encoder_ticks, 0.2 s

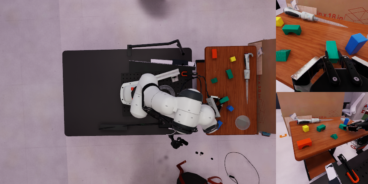R joints -17 26 1 -142 135 130 8, 518 -39 22, 77 34 -53, 41 -91 1, 29. Camera 9 69 2018, -3 -3 -100, 100 2 -3
1854,2348,2064,430,3580,3525,2141,29

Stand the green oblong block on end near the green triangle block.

1853,2341,2065,427,3570,3528,2147,0
